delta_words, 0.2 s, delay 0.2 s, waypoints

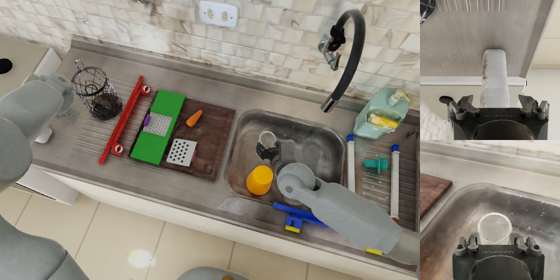R 206 921 408, -6 71 70, 100 1 8, 56. L -573 759 417, -67 72 19, -27 1 -96, 87. Camera 1025, 0 91 41, 100 0 0

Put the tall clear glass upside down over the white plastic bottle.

R away 1 tipaway 1 close 41 L right 46 up 16 near 11 tipnear 1 cw 1 tipright 8 open 1
